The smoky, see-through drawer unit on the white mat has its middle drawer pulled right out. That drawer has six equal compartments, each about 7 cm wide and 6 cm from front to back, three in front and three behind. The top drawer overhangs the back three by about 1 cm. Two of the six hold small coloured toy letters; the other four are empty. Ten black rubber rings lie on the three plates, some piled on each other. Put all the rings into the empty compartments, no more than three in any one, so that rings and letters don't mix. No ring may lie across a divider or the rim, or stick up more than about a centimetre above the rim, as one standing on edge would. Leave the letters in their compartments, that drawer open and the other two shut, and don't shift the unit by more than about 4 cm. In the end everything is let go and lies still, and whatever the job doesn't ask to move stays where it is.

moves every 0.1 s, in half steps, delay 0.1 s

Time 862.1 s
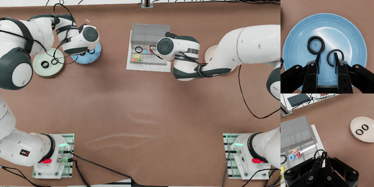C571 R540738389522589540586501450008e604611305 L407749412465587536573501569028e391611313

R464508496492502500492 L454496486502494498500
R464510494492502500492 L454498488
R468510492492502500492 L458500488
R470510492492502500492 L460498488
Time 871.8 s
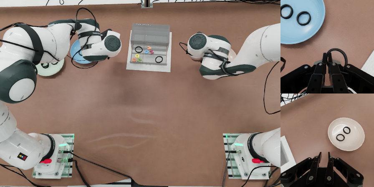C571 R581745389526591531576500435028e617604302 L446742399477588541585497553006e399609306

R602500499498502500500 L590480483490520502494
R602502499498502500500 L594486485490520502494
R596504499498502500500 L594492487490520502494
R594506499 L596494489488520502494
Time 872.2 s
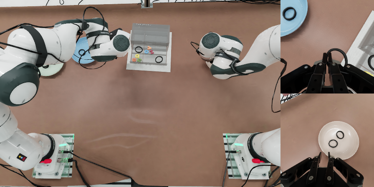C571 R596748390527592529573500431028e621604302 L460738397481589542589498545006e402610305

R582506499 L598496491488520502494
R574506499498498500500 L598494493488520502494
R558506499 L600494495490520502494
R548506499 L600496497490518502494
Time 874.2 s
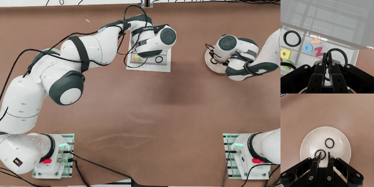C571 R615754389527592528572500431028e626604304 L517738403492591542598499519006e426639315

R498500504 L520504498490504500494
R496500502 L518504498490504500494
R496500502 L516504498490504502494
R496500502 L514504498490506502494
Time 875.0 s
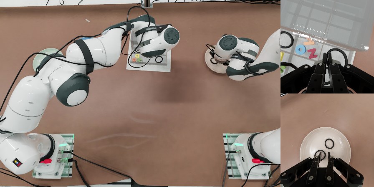C571 R615754389527592528572500431028e626604305 L520740405492591542598499519006e428645315

L504496490490504500494
L504496490490504500494
R502500504 L504496490490504500494
L504496490490504500494
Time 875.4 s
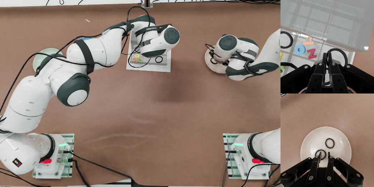C571 R614754390527592528573500431028e626604305 L521740405493591542598499519006e428645316

L504496490490504500494
L502496490490506502494
L502496490490506502494
L504496492492504500494
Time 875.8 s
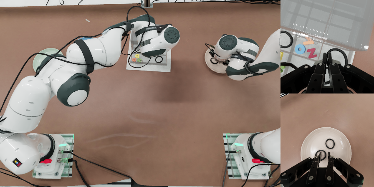C571 R614754390527592528573500431028e626604305 L520740404493591541598500519006e428645316

L504498492494504500494
L504498492494504500494
L504498492494504500494
L504498492494504500494
L502498492494504500494
L502498492494504500494
L502498494494502500494
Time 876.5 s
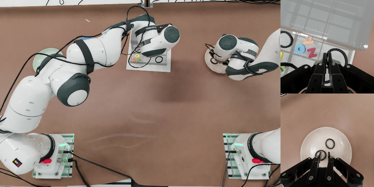C571 R614754390527592528573500431028e626604305 L521740404493591540598500518006e429645315

L502498494494502500494
L502498496
L502498496
L502500496
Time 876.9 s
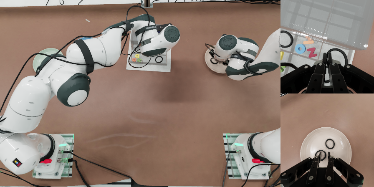C571 R615754390527592528573500431028e626604305 L521740404493591540598500518006e429645315

L502500494
L502500494
L502500494
L502500494
L502500496
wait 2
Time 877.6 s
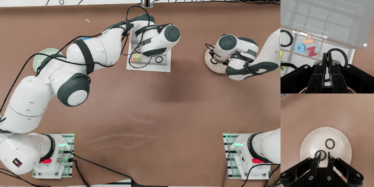C571 R615754390527592528573500431028e626604305 L521740404493592539598500518006e429646315

hold
hold
hold
hold
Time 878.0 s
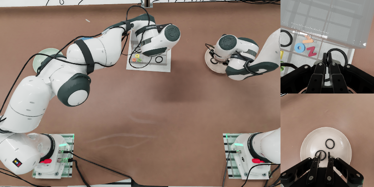C571 R615754390527592528573500431028e626604305 L521740403493592538598500518006e429646316

hold
hold
hold
hold
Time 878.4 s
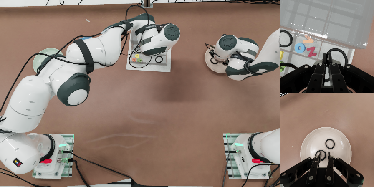C571 R615754390527592528573500431028e626604305 L521740404493592538598500517006e428646316

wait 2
R500506498 L500506502
R500512496 L500512508
R500520496 L502520512
R500528496 L502524516
R500526498 L502520514
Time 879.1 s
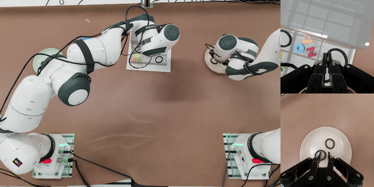C571 R615755390527592528573499431028e626605305 L521741404493593537598500517006e429647316

R498524500 L502518514
R498520504 L504516512
R496516508 L504514512
R496512508 L504514510
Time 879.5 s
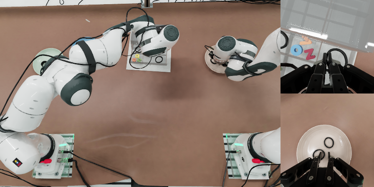C571 R615757388528592526573498431028e625606306 L521745405493593537598501518006e429650317

R496510508 L504516508
R496510508 L504512506
R496510508 L504510506
R496510508 L506506506
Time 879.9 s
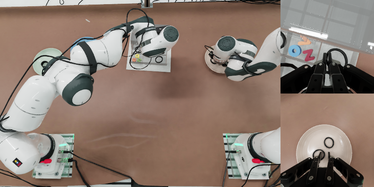C571 R615757388528593526573498431028e625606307 L521747405492593536598501518006e430652317

R496510508 L506502508
R496508508 L506500508
R498508506 L506498508
R500506504 L506498508
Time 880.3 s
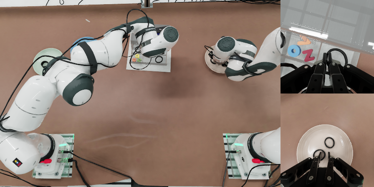C571 R614758389527592527573499431028e625606307 L521748405492593536598501518006e430652317

R500504504 L506498506
R500504502 L506500506
R500504502 L506500506
R500504502 L506500506
R500504502 L506498506
R500504502 L506498506
R500504502 L506498506
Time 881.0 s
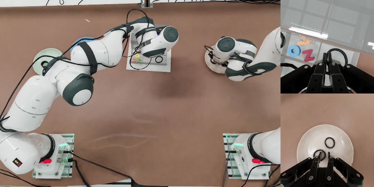C571 R614758389527592528573499431028e625606307 L521748405492593536598501518006e430652317

R500504500 L506498506
L506498506
R500504500 L506498506
L504498506
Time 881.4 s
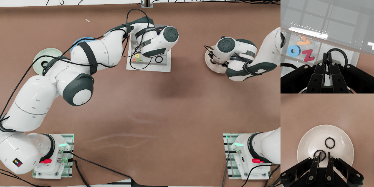C571 R614758390527592528573500431028e625606308 L521748405493593536598501518006e430652317

R500504498500500500472 L504500506504502500514
R500504498500500500472 L504500506504502500511
R500504498500500500472 L504500506504502500511
R502506496498500500488 L502500504
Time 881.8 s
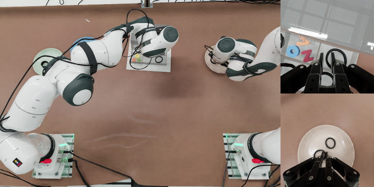C571 R614758390527592529573500431010e625606308 L521748406493593536598500518017e430653317

R502506496498500500491 L502488500
R502504496498500500491 L504476494
R502492496498500500491 L502450484
R502478496 L500426474
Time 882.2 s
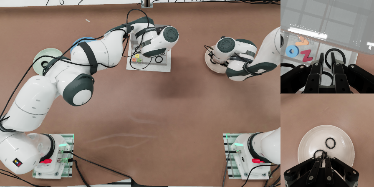C571 R614758390527592529573500431009e624606307 L522747405494593537599500517017e430651317

R486458496 L472414470504496502500
R470438496 L440416463502492504500
R444430493498496500491 L404434465502488506511
R428426489498492498491 L378452469500484506511
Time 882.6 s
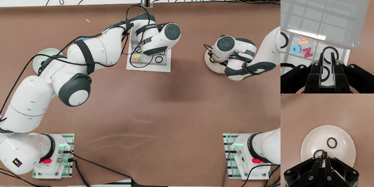C571 R610755391526592529573502431009e624605306 L522736404495592539599499517018e427644316

R418434485498488496491 L364468475502484504510
R414442483498486496491 L362480479502482502500
R414452483496484496491 L362488479502482502500
R414458485496484496491 L364492479504482502500
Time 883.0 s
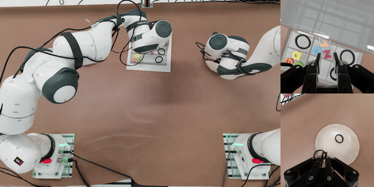C571 R598748391524591532576503435009e622603302 L508733404491592538598500522028e421633315

R416460487496482496491 L368492479504480500500
R414462489496480496491 L370492479506480500500
R414464489496480496491 L370494481506480500500
R414468489496478496491 L370494483506480502500
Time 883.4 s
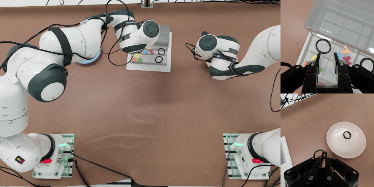C571 R582744391521591536583503444009e619603300 L491734404487592538595501531028e414624313

R412472491496478496491 L370496485508480502500
R410476491494478494491 L372496485508480502500
R408482493494480494491 L372496487508480502500
R406486493494480494491 L374498487508480502500
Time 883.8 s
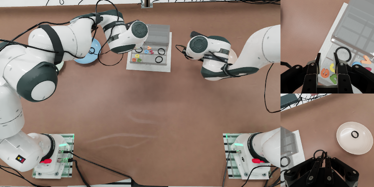C571 R568740390518590539589503454009e615604300 L476736405483591537592502539028e409618311

R404490495494480496491 L374498489508480500500
R404492495494480496491 L376498489510480500500
R406492495494480496491 L376500487510480502500
R406492495494482496491 L376500487508480502500
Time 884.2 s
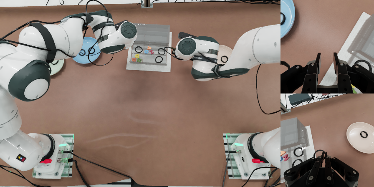C571 R555739390515590542592503462009e612606301 L463738406479590537589502546028e405615310

R408494495494484496491 L378502485508480502500
R408496497494486496491 L378502487508480500500
R418498497494488496491 L380502487508480500500
R426502497492490496491 L380504487508480500500
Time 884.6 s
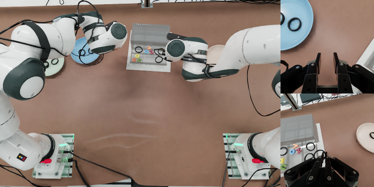C571 R541739390512589544595503469009e607609303 L448740408474589537585502553028e402613310

R440504497492494496491 L382504485508480500500
R450504495492496496491 L382504485508482500500
R460504496492498496491 L384506483508482500500
R466504494492498496491 L384506483506482500500
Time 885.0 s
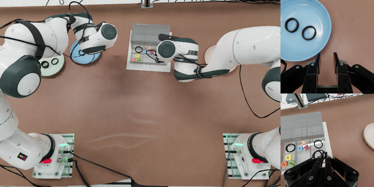C571 R531740391511589544596502473009e602613305 L431743410470588536579502561028e398612310

R476504494492500496491 L386506483506484500500
R482504492492500498491 L388506483506484500500
R490500492492500498491 L388508483506486500500
R496498490492500498491 L390510481506486500500
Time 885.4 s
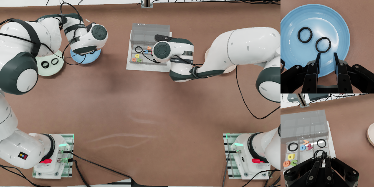C571 R528741391511589545596502473009e600615307 L418746411466587535575503566028e396611311

R498494490492500498491 L396512481506486498500
R498492490492500498491 L406512481506488498500
R498492490492500498491 L432506479504492498500
R500492488492500498491 L444508477504492498500
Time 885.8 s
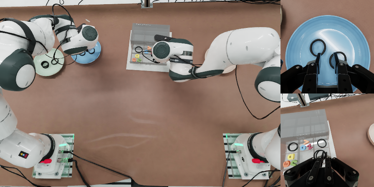C571 R527742392511589544596502473009e600616307 L404749412464587534572502570028e393611312

R500492488492500498491 L452508477504494498500
R500492488492500498491 L458508478504494498500
R500492488492500498491 L460510480504496498500
R500492488492500498491 L464512480
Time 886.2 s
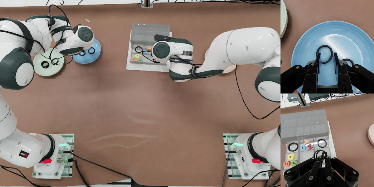C571 R527742391511589544596502473009e600616307 L398750412463586534571502571028e391611313

R500492490494500498491 L466512480
R502494494 L474512480
R504494496 L476514480
R506496498 L476516482
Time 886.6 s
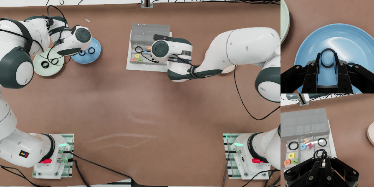C571 R527741390511590542596501473009e600616307 L396751412463586535571502571028e391612313

R506496498 L476516482
R506496498 L478514480
R506496498 L480514480
R506496498 L484510480
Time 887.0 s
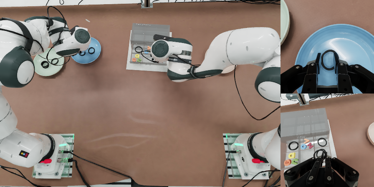C571 R527741390511590542596501473009e600616307 L394753412463586535571502571028e391612314

R506496498 L486508482
R504496498 L488504482
R504496498 L488504482
R504496498 L488504482
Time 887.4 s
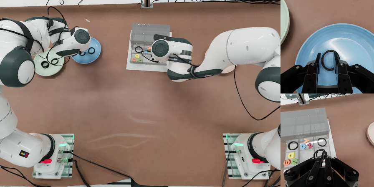C571 R527741390511590542596500473009e600616307 L394753412463586535571502571028e391613314

R504496498 L488504482
R502496498 L488504482
R502496498 L486504482
R502496498 L488502482
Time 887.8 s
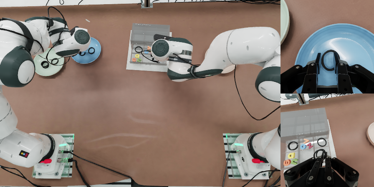C571 R527741390511590542596500473009e600615307 L394754412463586535570501571028e391613314

R502498498 L490500486
R502498498 L494496490
R502498498 L496494492
R502498498 L496494492
R502498498 L496494492
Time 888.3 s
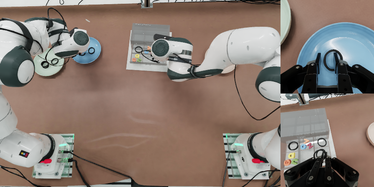C571 R527741390511590542596500473009e600615307 L393755411463586535570501571028e391612314

L496494492
R502500498 L496494492
R502502496 L496492494
R502502496 L498490494
